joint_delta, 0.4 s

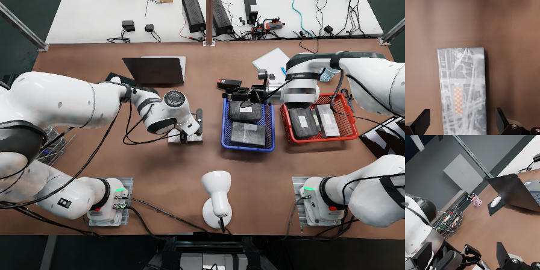R joints 44 2 -8 -140 123 125 -105, 402 -46 281, 17 97 -19, 68 -25 -69, 89. L joints -23 11 -28 -140 12 150 28, 294 141 77, 1 1 -100, -100 0 -1, 88. Camera -11 34 933, 32 2 -95, 0 -100 -2

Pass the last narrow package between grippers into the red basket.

R499501498498509494489501 L493523508518505502494501
